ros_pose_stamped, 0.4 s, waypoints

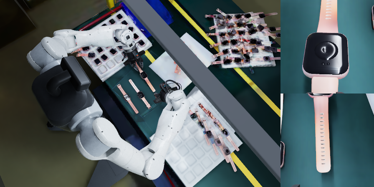R 387 -98 126, 2 57 -82, 100 -3 0, 41. L 383 110 81, 1 -56 -83, -100 -2 0, 17. Camera 90 -350 1278, 16 26 -95, 83 -56 -1
right_pose: {position: {x: 0.3871, y: -0.0983, z: 0.1256}, orientation: {x: -0.686, y: -0.664, z: -0.213, w: 0.207}}
right_gripper: {position: 0.0409}
left_pose: {position: {x: 0.3832, y: 0.1100, z: 0.0808}, orientation: {x: 0.684, y: -0.668, z: 0.211, w: 0.205}}
left_gripper: {position: 0.0173}

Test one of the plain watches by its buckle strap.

right_pose: {position: {x: 0.3878, y: -0.0985, z: 0.1264}, orientation: {x: -0.686, y: -0.664, z: -0.213, w: 0.207}}
right_gripper: {position: 0.0404}
left_pose: {position: {x: 0.3844, y: 0.1103, z: 0.0674}, orientation: {x: 0.683, y: -0.668, z: 0.212, w: 0.204}}
left_gripper: {position: 0.0000}
